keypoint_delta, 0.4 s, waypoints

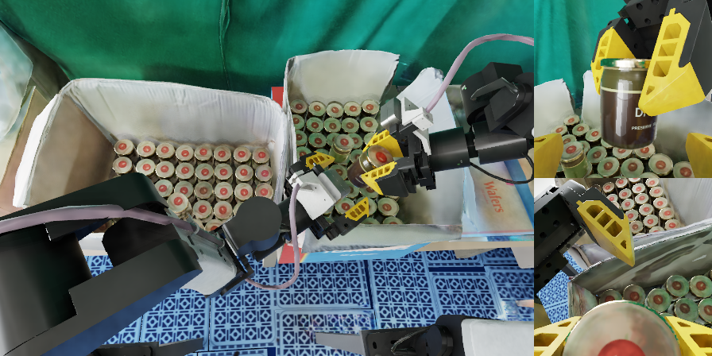R 181 407 237, -79 60 11, 23 12 97, 48. L 140 427 214, 83 -4 56, 56 6 -82, 80. Camera 888, 3 89 46, 100 -3 0

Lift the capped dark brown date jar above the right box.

R480495494500498506500502491 L500501500498497503503499495
